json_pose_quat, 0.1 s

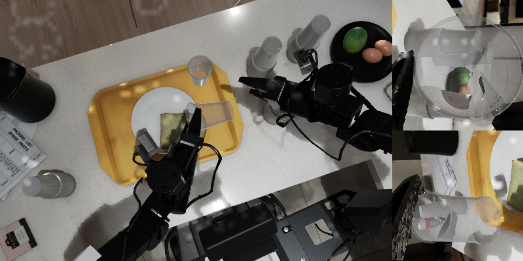R 375 -157 254, 69 59 -42, -21 -38 -90, 72. L 363 -17 244, 77 -56 -30, 9 -36 93, 69. Camera 239 30 865, 16 -7 -99, -40 -92 0
{"right": {"position": [0.375, -0.157, 0.254], "rotation": [0.473, -0.790, 0.290, -0.262], "gripper": 0.072}, "left": {"position": [0.363, -0.017, 0.244], "rotation": [0.492, 0.756, 0.277, 0.331], "gripper": 0.069}}

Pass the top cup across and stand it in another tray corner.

{"right": {"position": [0.369, -0.180, 0.256], "rotation": [0.423, -0.819, 0.256, -0.291], "gripper": 0.071}, "left": {"position": [0.353, -0.029, 0.229], "rotation": [0.461, 0.786, 0.211, 0.353], "gripper": 0.068}}
